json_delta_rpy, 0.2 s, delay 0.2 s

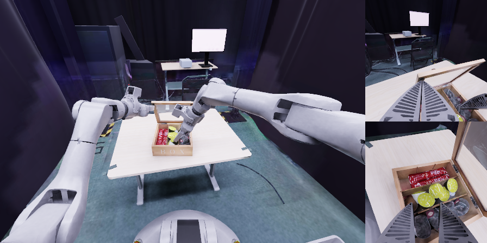R 543 49 108, 34 38 -86, 92 -34 21, 61. L 606 189 254, 85 -31 -41, -34 -94 1, 0. Base. Camera -118 26 632, 84 0 -54, 0 -100 1

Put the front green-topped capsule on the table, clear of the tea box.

{"right": {"position": {"x": 3.9, "y": 1.4, "z": -2.5}, "rotation": {"roll": -0.1, "pitch": -0.2, "yaw": -0.1}, "grip": 0.52}, "left": {"position": {"x": 0.4, "y": 0.4, "z": -0.5}}}
